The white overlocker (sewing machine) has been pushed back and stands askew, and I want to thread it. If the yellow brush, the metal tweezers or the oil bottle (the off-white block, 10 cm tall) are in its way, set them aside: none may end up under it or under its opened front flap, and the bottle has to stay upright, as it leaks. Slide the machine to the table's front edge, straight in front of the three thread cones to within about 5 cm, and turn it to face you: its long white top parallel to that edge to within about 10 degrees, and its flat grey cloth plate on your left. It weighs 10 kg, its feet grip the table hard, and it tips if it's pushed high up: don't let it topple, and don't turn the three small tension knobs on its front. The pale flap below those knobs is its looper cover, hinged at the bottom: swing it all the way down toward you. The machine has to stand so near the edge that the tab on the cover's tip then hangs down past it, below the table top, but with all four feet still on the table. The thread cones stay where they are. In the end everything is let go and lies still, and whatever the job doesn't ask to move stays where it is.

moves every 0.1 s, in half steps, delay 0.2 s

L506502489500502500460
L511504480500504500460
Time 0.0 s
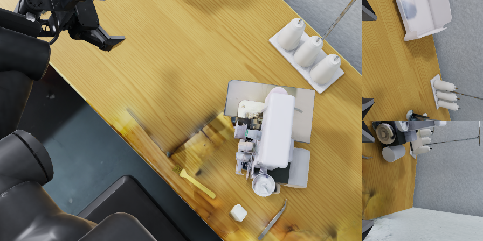C578 R557722222561528574577498437107e465677124 L465725360576560526532500405107e398714271

L513506473500506500462
L513506473500506500481
L513506473498506501493
L513506473500506503500e482490492
L513506473501506502500e478490490
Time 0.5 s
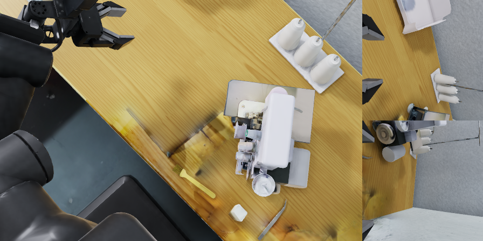C578 R557722222561528574577498437107e465677124 L468725355577560523529500404061e397714269

L510508475500506500500
L513506475500506500500
L513506473498506501500
L513506473498506501500
L513508473500506500500
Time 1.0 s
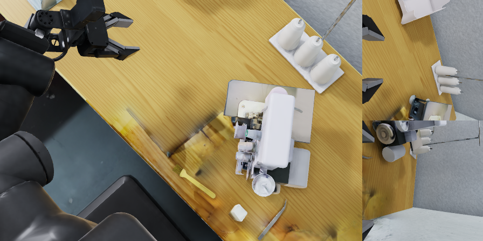C578 R557722222561528574577498437107e465677124 L471726349577560519524500403060e395713266

L513506473501506502500e482490492
L513506473501506502500e479488494
L512506471498508501500
L512506474498506501500
L513506475500506500500
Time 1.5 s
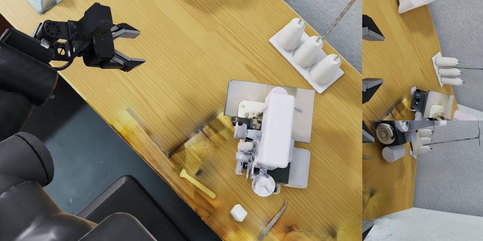C578 R557722222561528574577498437107e465677124 L475728342578561515519501402060e392711264

L515506474500506500500
L513506473500506500500e483490496
L513506473501506502500e482488497
L512508471500506503500
L515506471498506501500
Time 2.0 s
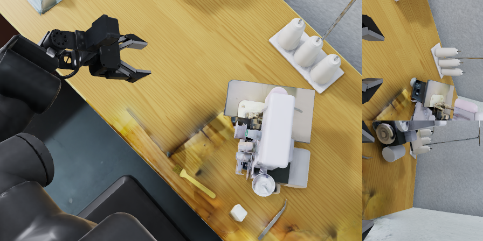C578 R557722222561528574577498437107e465677124 L478729336579561511514501401060e390710262

L513506473500506500500
L512506477500506500500
L510506475500506500500e486490502
L512504474501506502500e484488503
L512506471500506503500
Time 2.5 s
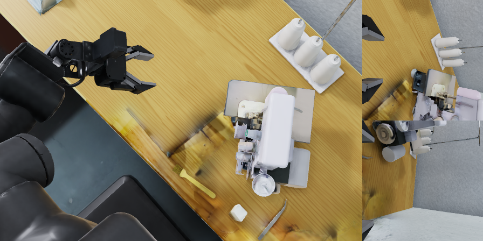C578 R557722222561528574577498437107e465677124 L481730330579561507509501400060e389709261

L513506473498506501500
L513506473500506500500
L513506473500506500500
L515506471500506500500
L513504475501506502500
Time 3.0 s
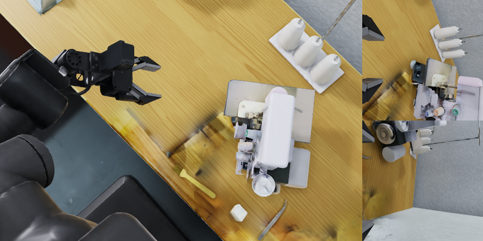C578 R557722222561528574577498437107e465677124 L485731323579561503503501400060e386707261

L512504474498506501500e491492508
L512504474498506501500
L512506474501508502500
L513506473500506500500
L513506473500506500500
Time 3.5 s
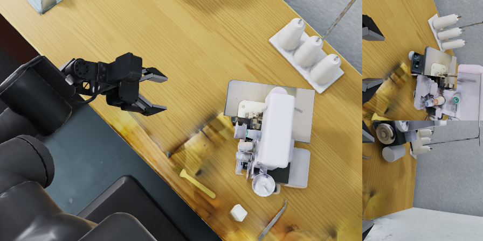C578 R557722222561528574577498437107e465677124 L488732317579562499498501400060e385706261

L513506473500506500500
L515506471500506500500
L512504474500506500500
L512504474500506500500
L513504475501506502500
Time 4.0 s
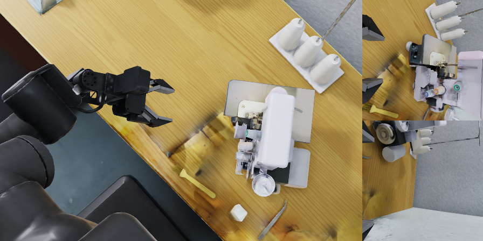C578 R557722222561528574577498437107e465677124 L491734311578562496494501400060e384706261

L513504473500508503500
L513504473500506500500
L516504473500506500500
L515504471500506500500
L515502474500506500500
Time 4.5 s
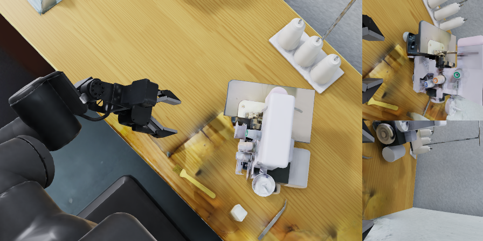C578 R557722222561528574577498437107e465677124 L495735304577563491488501401060e384706262

L513502475500506500500
L513504478500506500500
L513504475500506500500
L515504474500506500500
L515504474500506500500
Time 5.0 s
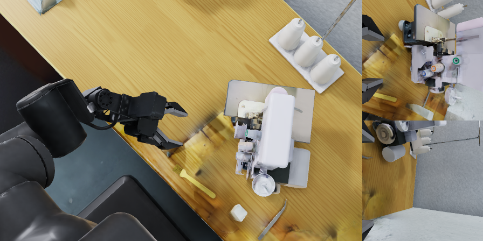C578 R557722222561528574577498437107e465677124 L498736297577563487483501401060e384706264

L515502474501506502500
L515502474501506502500
L516502473502506499500
L514504477500506500500
L513504475500506500500
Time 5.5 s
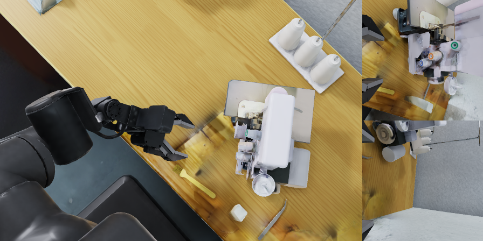C578 R557722222561528574577498437107e465677124 L501737292576563484478501402060e385706266

L514504477500506500500
L515504474500506500500
L514506477500506500500
L513506473500506500500
L513506475501506502500
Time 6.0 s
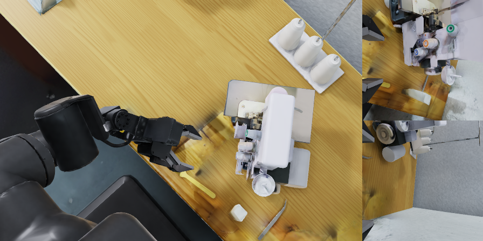C578 R557722222561528574577498437107e465677124 L505738285575563479473501404060e387708268

L515504474500506500500
L513502478500506500500
L512506477500506500500
L514506477500506500500
L515506474500506500500
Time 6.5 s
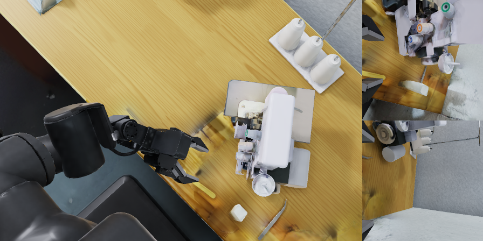C578 R557722222561528574577498437107e465677124 L508739278573563476468501405060e389709270

L513506475501506502500
L513506475501506502500
L515504474500506500500e517512498
L513506475500506500500e517512496
L513506475498506501500
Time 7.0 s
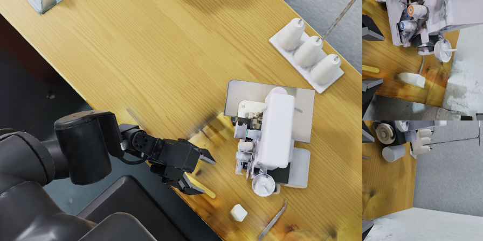C578 R557722222561528574577498437107e465677124 L511740272572564472463501407060e392711272

L513504478
L513502481500504500500
L510504481
L508504485500504500500
L508504485
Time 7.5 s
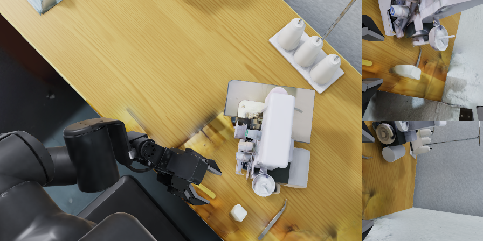C578 R557722222561528574577498437107e465677124 L514741266570564469459500409060e396713272

L508502488500504500500
L506502489
L506502492
L505504490501502502500
L506504492
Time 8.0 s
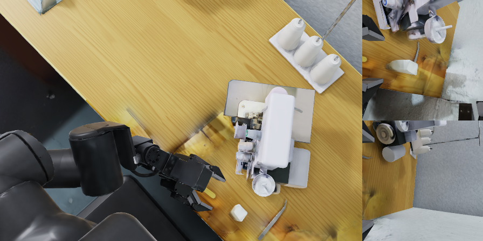C578 R557722222561528574577498437107e465677124 L516742263569564467456500410060e398714272

L506502492
L506502492500502500500
L505502490
L505502490500502500500
L506502492
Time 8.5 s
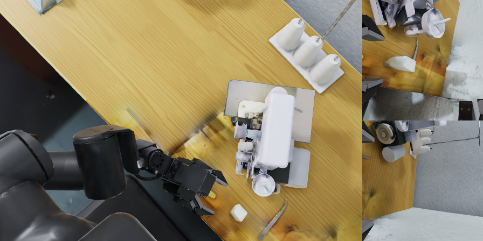C578 R557722222561528574577498437107e465677124 L517742261568564466455500411060e399715273

L505502493500502500500
L506502492
L506502492500504500500
L503502495
hold
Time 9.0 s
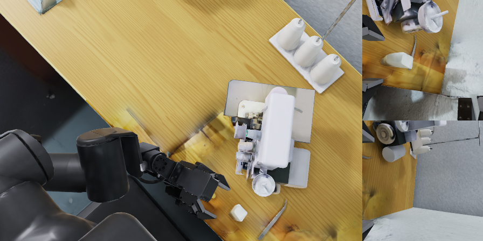C578 R557722222561528574577498437107e465677124 L518743259568564465454500411060e401715273

hold
hold
L510504494
L521506487
L526506488
L526506488
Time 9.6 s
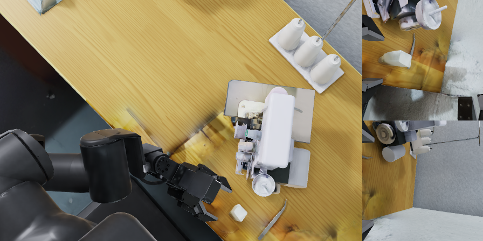C578 R557722222561528574577498437107e465677124 L520743257567564464452500412060e403716273

L522506489
L522506489
L522508489
L522506489
L521506490
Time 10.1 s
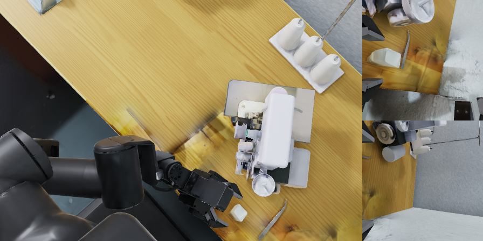C578 R557722222561528574577498437107e465677124 L526745254567564464452500412060e409719272

L516504494
L513504494
L513504494
L512502495
L506500500500498500460
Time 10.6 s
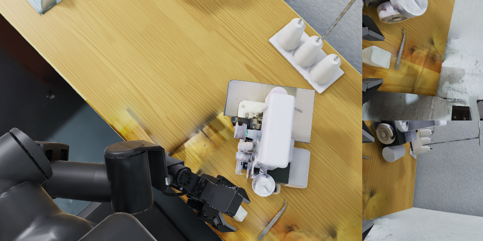C578 R557722222561528574577498437107e465677124 L530746252567564464452500412060e413720271

L501500502500498500460
L500500500501498502460
L500500500501500502471
L500500500500500500472
L500500500500500500472
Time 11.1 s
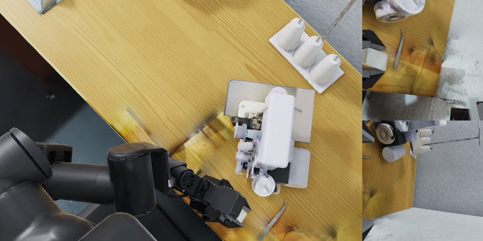C578 R557722222561528574577498437107e465677124 L531747251567565464453500412029e414720271

L498502501500500500472
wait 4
L500498500
L500496500
L500468500
L500440500
L507450499
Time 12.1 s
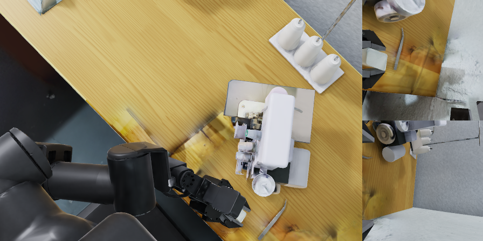C578 R557722222561528574577498437107e465677124 L530746251567565464453500412029e414720271

L509478498
L502496499
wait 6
L495500510
L489500520500498500490
L485502529
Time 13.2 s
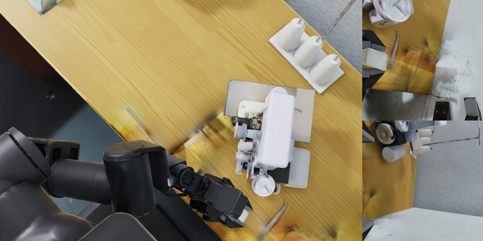C578 R557722222561528574577498437107e465677124 L531739251567565464453500412029e417721273

L485502526500496500490
L487502527
L485502526500496500490
L485502529
L484502527498496501490
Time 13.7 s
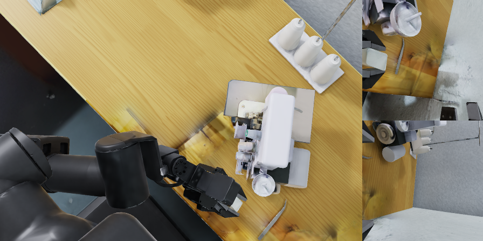C578 R557722222561528574577498437107e465677124 L528739258568564466455501411029e413719274

L485502529
L485502526500496500490
L484502527
L484502527
L485502529501496502490
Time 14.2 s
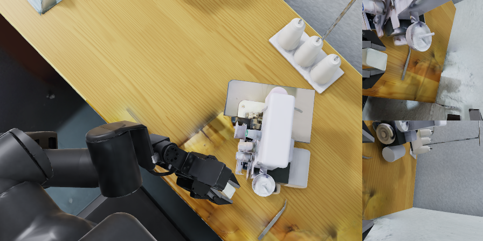C578 R557722222561528574577498437107e465677124 L524739264569564467457500410029e408718274

L485502529
L484502527500496500490
L484502527
L484502527498496501490
L485502529
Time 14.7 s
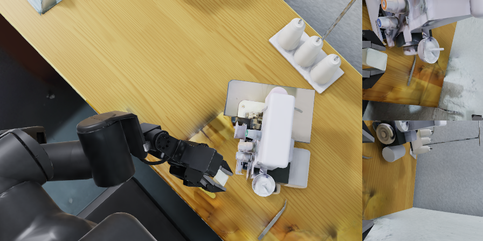C578 R557722222561528574577498437107e465677124 L520739271570564469459501409029e404716275

L485502529
L484504527501496502490
L484504527
L484502527500496500490
L485502529
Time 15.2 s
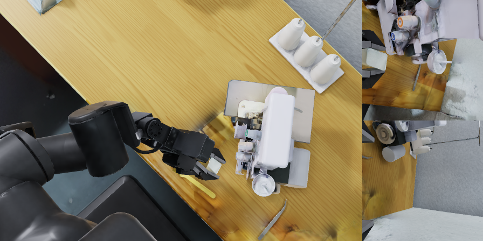C578 R557722222561528574577498437107e465677124 L517739277570565470461500408029e400715275

L484504527
L484504527501496502490
L482504529
L484504527498496501490
L484504530
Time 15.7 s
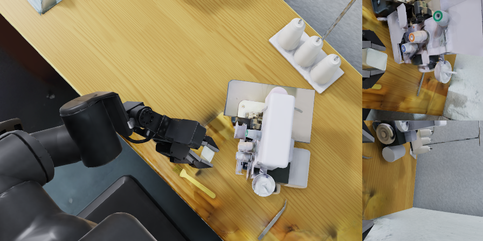C578 R557722222561528574577498437107e465677124 L514739283571564472463501407029e397713275

L485504529500496500490
L484504530
L482506529498496501490
L484504527
L484504527501496502490
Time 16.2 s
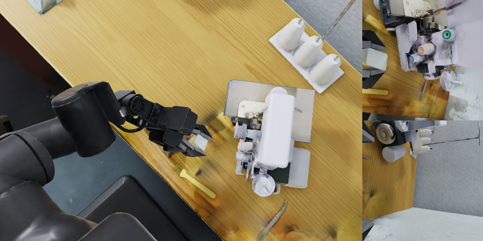C578 R557722222561528574577498437107e465677124 L510739290572564474465501406029e394712274

L484504527
L484504527500496500490
L484504530
L482504529498496501490
L482504529
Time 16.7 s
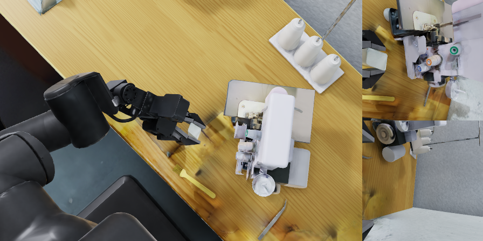C578 R557722222561528574577498437107e465677124 L507739296573564476468501405029e392710274

L484504527500496500490
L485504529
L484504527498496501490
L484502527
L484502527501496502490
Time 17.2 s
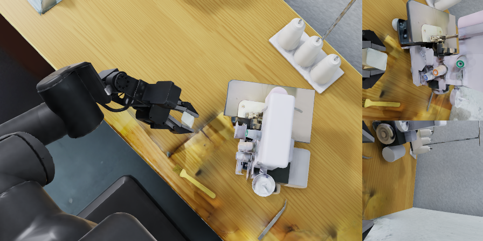C578 R557722222561528574577498437107e465677124 L503740303573564477470501405029e391709274

L484504530
L482504529498496501490
L482504529
L485502529500496500490
L485504529
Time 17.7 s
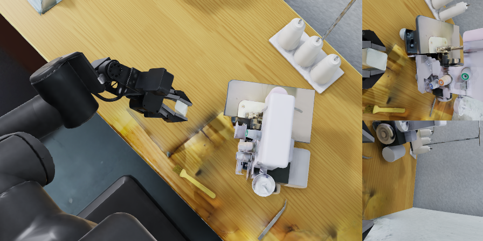C578 R557722222561528574577498437107e465677124 L499740310574564479473500404029e390709275

L484504527500496500490
L482504529
L482502529498496501490
L482502529
L485502529501496502490
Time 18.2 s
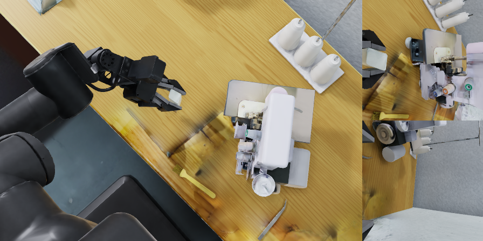C578 R557722222561528574577498437107e465677124 L496740316574564481475501403029e389708275

L487502530
L485500529500496500490
L484500530
L485500529
L487500530500496500490
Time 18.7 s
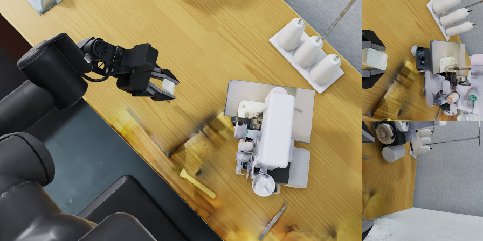C578 R557722222561528574577498437107e465677124 L492740323574565483477500403029e388707276

L487500530e504504499
L484500530500496500490
L485500532
L487498530502496499490
L487498530
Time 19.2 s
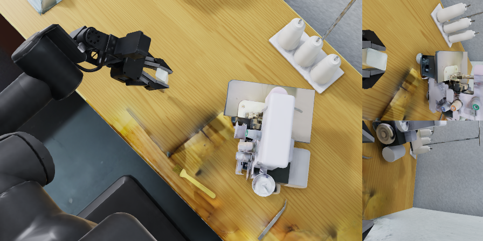C578 R557722222561528574577498437107e465677124 L488740329575565484479500402029e389707277

L485500529500496500490
L485500529
L485500529500496500490
L485500532
L487498530500496500490
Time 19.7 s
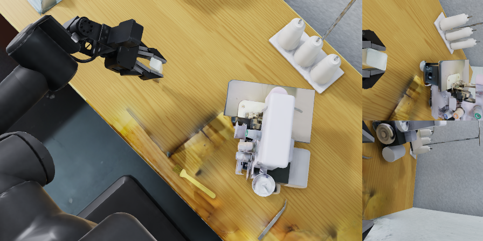C578 R557722222561528574577498437107e465677124 L485740335575565486482500402029e389707279

L487498530
L485498529500496500490
L484500530
L485500529500496500490
L487500530
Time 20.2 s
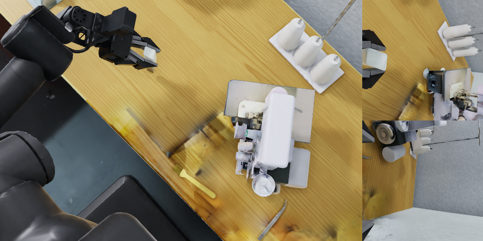C578 R557722222561528574577498437107e465677124 L481741343575565488484500401029e389707281

L485498529502496499490
L484498530
L485498529
L485498532500496500490
L485498532
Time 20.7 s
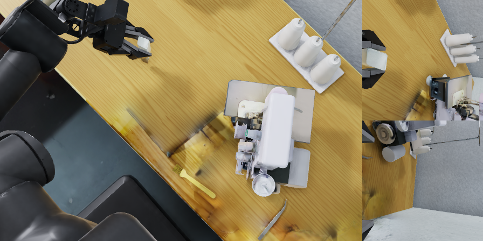C578 R557722222561528574577498437107e465677124 L478741349576565490487501401029e389706283

L485500529500496500490
L485498529
L485498529500496500490
L487498530
L485498529499496498490
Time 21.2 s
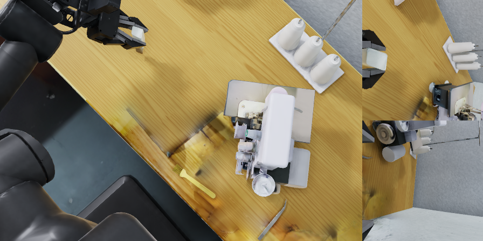C578 R557722222561528574577498437107e465677124 L474741356576565492489500401029e390705286

L485498529
L487498530502496499490
L485498532
L484498530500496500490
L485498529
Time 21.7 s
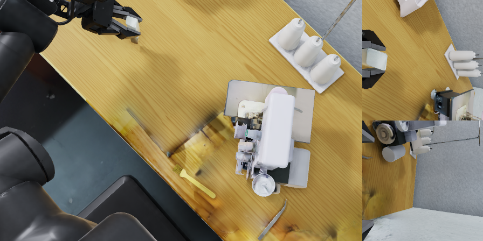C578 R557722222561528574577498437107e465677124 L471741362576564494492500400029e391704289

L487498527500496500490
L485498529
L485498529500496500490
L485498532
L487498530502496499490
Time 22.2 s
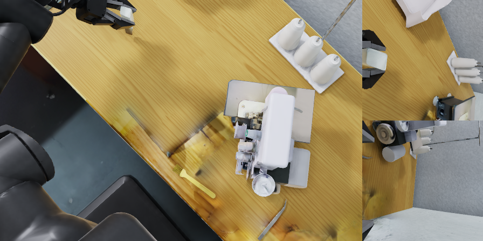C578 R557722222561528574577498437107e465677124 L467741368576565495494500400029e391703292

L485498529
L485498529499496498490
L485496529
L485498529500496500490
L485498529
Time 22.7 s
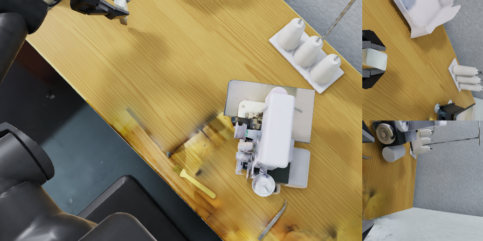C578 R557722222561528574577498437107e465677124 L464741375576565497497500400029e392702296

L487498527
L488498529502496499490
L487500527
L487500527
L488498526500496500490
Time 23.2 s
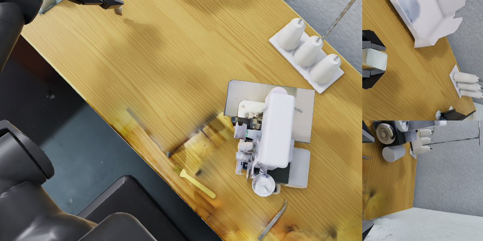C578 R557722222561528574577498437107e465677124 L460741382576564500499501400029e394700300

L488498523
L490500519
L492502518
L492504515499498498490
L493504514
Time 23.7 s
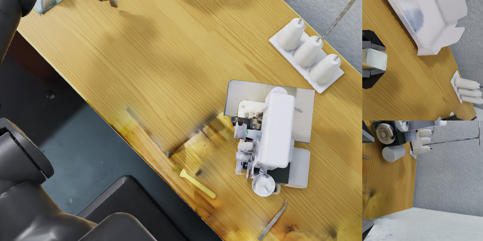C578 R557722222561528574577498437107e465677124 L457741387576565501501501400029e395698304

L495504512
L495504512500498500490
L495504512
L495504512
L494502511
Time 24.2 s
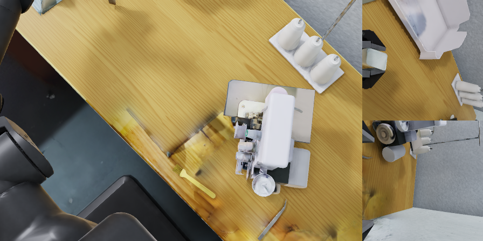C578 R557722222561528574577498437107e465677124 L455743390577564502502500400029e397698306

L495502510
L495504510500498500490
L495504510
L497502508
L498502504
